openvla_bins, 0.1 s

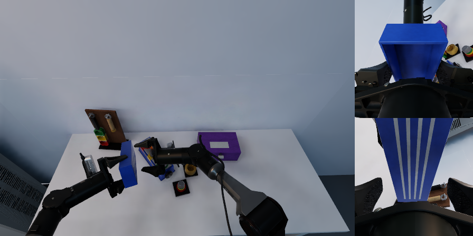R -135 151 687, -95 11 30, -20 -93 -30, 97. L -180 176 639, 75 -33 57, 20 94 28, 76. Camera 916, 0 -67 -74

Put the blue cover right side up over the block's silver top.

121 129 128 128 128 129 250 128 128 128 128 128 128 154
